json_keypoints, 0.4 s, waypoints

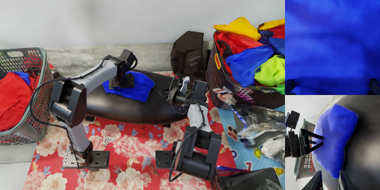R 274 -142 344, 55 77 -33, 10 -45 -89, 21. L 344 55 301, 28 2 -96, 8 -100 0, 77. Camera -190 -48 1046, 54 0 -84, 0 -100 0
{"right": {"points": [207.5, -233.5, 383.3, 271.9, -132.2, 362.5, 276.1, -150.9, 325.8]}, "left": {"points": [309.9, 53.1, 416.5, 347.8, 7.0, 301.6, 340.3, 103.8, 301.3]}}

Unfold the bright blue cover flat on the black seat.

{"right": {"points": [207.4, -233.2, 383.3, 271.9, -132.0, 362.7, 276.1, -151.0, 325.5]}, "left": {"points": [305.9, 54.1, 437.2, 343.7, 7.6, 322.3, 336.5, 105.5, 322.2]}}
